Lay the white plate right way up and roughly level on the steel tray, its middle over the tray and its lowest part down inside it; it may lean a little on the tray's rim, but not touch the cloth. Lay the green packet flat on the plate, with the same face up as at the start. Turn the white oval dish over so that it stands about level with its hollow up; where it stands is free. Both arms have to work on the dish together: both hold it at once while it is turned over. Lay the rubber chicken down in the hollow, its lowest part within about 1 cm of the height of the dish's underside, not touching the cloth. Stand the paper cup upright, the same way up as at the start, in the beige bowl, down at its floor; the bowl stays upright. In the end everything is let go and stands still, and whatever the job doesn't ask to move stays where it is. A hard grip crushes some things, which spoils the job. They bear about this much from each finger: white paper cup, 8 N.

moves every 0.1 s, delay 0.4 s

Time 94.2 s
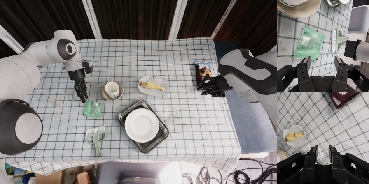C566 R576678329458590510573540444024e569558227 L430695324518569430515428432052e417593263

L497499499
L499499499
hold
hold
hold
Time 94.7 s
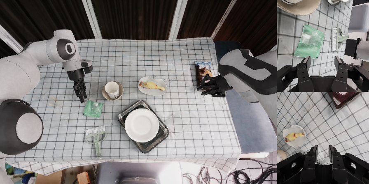C566 R576678329458590510573540444024e569558227 L428695324517570430514428432052e417593263

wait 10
L506503492497500500488
L512505486495500499488
L519513480488500498489
L525520477482499496500
L523527483482498496500
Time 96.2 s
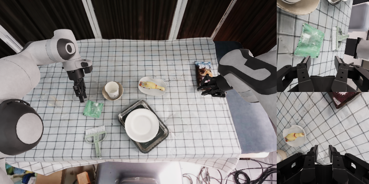C566 R576678329458590510573540444024e569558227 L428694324517570430514428432051e418594263

L520534493485496496500
L515534503491495497500
L511529508495495498500
L509520510497495498500
L508512510499495499500
